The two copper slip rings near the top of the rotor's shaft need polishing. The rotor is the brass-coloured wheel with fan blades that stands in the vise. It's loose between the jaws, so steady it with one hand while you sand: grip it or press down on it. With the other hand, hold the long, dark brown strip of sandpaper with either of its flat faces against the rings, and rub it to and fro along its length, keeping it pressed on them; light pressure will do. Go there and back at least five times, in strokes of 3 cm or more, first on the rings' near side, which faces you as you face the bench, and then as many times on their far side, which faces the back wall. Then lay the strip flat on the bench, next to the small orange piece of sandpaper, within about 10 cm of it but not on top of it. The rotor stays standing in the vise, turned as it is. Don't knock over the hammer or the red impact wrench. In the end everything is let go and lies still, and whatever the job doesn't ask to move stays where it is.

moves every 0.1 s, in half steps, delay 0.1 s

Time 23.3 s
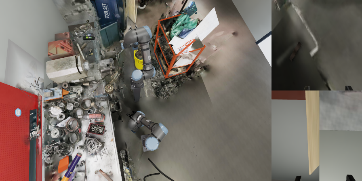C572 R485828582489470595401500489055 L463999321445577532573563472044

R472762430450474484500
R477760423449476486500
R482756411449476488500
R487754404449478490500
R496750395449480492500
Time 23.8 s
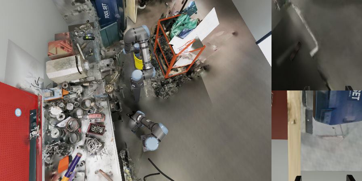C572 R481867573475496597403503475055 L463999321445577532573563472044

R503748390449482492500
R513746385448484494500
R520744381448486496500
R530740379448488496500
R536738379448492498500
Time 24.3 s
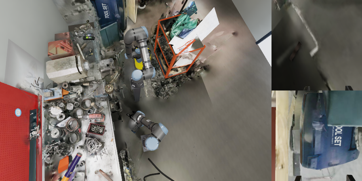C572 R482904557466522591406498465055 L463999321445577532573563472044

R542736378450494498500
R546736381450498500500
R548738383452500500500
R547740387454502501500
R540744396456502499500
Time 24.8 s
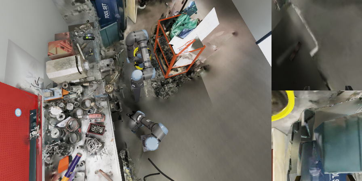C572 R488940539464545581407490464055 L463999321445577532573563472044

R535748403460504497500
R518752415464500496500
R503754426468498496500
R475754439473492493500
R451752450477488493500
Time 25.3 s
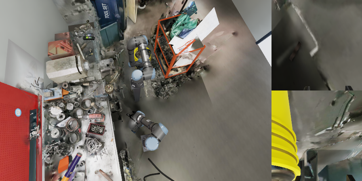C572 R492977526465561571407484468055 L463999321445578532573563472044

R426742461483482490500
R409732467487478490500
R400712474491476489500
R396692478495474489500
R400666480499474490500
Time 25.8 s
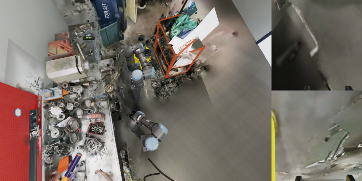C572 R481999521462569562409485461055 L463999321445578532573563472044

R406646481501474490500
R419622485503478490500
R431604486503480492500
R447582490503484492500
R461564491503488494500
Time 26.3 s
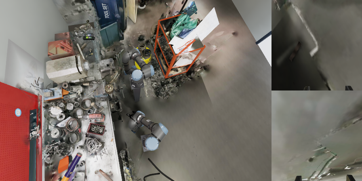C572 R468999518458570557414489450055 L463999321445578532573563472044

R474542495502492496500
R484526496
R492514497
R496506498
hold
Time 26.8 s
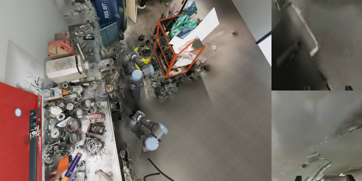C572 R464999518457570556416491446055 L463999321445578532573563472044

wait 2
R490510499
R482518498502496498500
R480536500504494496500
R480552500507492495500
R502576500513490491500
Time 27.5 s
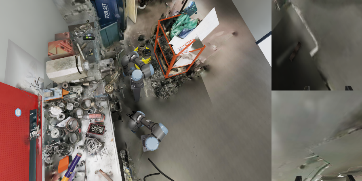C572 R462999518456570556417492445055 L463999321445578532573563472044

R524594499517488490500
R504598468522476499500
R479596435525464507500
R441578403522454515500
R411562381520448520500
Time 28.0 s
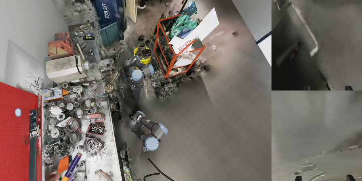C572 R462999515452566558422499437055 L463999321445578532573563472044

R393546365516446522500
R384534354513444524500
R385526346509444523500
R390522340507444523500
R396516335506444521500
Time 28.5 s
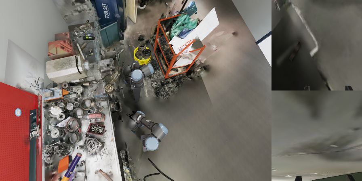C572 R446999495430555546443497418055 L463999321445578532573563472044

R403514330506442521500
R412512325504442519500
R420510320504442519500
R431508317502442518500
R437506313500442516500
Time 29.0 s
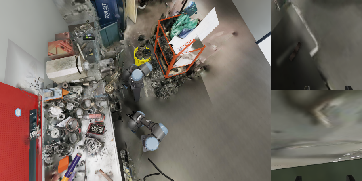C572 R432999469414546524470495405055 L463999321445578532573563472044

R447506311498442514500
R454506307496440514500
R464506307497440510500
R470508305495438509500
R478508304495438505500
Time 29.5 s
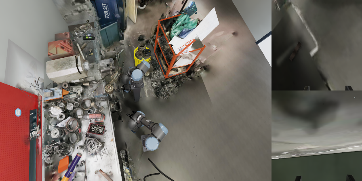C572 R424999441408539496501493400055 L463999321445578532573563472044

R484510305496438504500
R490512310496440500500
R493514314496442496500
R494518326497446492500
R495520334499448488500
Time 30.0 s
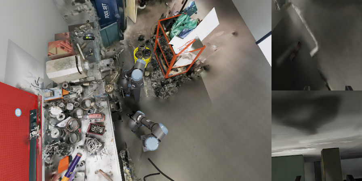C572 R421999412413537467532492406055 L463999321445578532573563472044

R494522344502452486500
R493524354504456482500
R490524364508462483500
R483522371510466483500
R481520383514470484500
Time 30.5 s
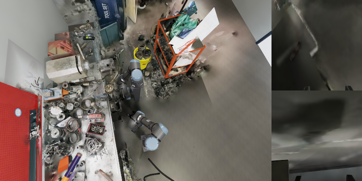C572 R420999389427544448554489416055 L463999321445578532573563472044

R480518391516474484500
R481516401518478486500
R483514407519482488500
R483510418519486490500
R483506423519488492500
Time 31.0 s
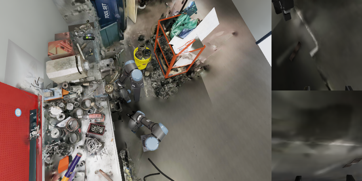C572 R418999373438554443563491423055 L463999321445578532573563472044

R484504432519490494500
R485500438517490496500
R488500446515492496500
R489498454514494498500
R490496461512496499500
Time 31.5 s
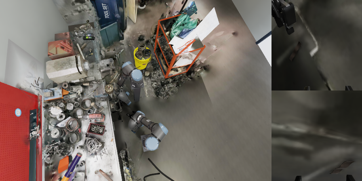C572 R416999364443561445567496426055 L463999321445578532573563472044

R490496465512496499500
R493496473508498499500
R494496481
R495498489
R497498494
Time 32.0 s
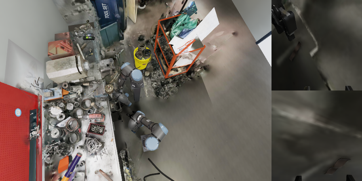C572 R415999359445564447569500427055 L463999321445577532573563472044

R496498496
R496498496
R496498496
R496498498
hold
hold
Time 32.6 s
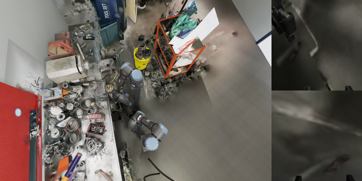C572 R415999359445565447569500427055 L463999321445577532573563472044

hold
hold
hold
R500502496500500500484
R503504492500500500484
R504508480500500502484
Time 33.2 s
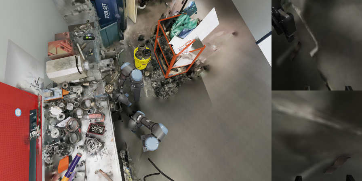C572 R414999359445565448569500427055 L463999321445577532573563472044

R505514472
R508518467
R508520463
R506522462
R504524464
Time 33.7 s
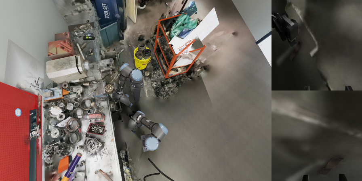C572 R415999354444564447569500427039 L463999321445577532573563472044

R501526472
R499526478
R498524486
R497520490
R497518494
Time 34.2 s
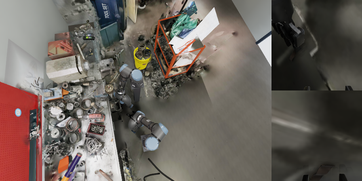C572 R414999350444564447569500427039 L463999321445577532573563472044

R498514496
R500510498
R500508500
R502504502
R502504502
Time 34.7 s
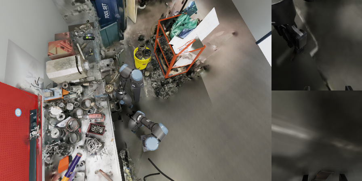C572 R414999349444564447569500427039 L463999321445577532573563472044

R502502502
hold
hold
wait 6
R502500502500500498460
R500500500500500498460
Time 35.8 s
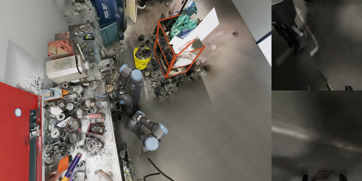C572 R414999349444564447569500427039 L463999321445577532573563472044

R500500500500500498460
hold
R500500500500500500472
R500500500500500500485
R498500498500500500485
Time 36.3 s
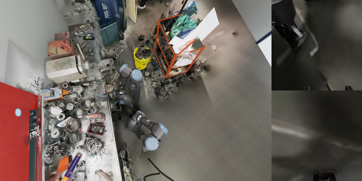C572 R414999349445565447569500427015 L463999321445577532573563472044

R500500498500500500485
hold
hold
R500500500500500500514
R500500500500500500510
R498500500500500500510
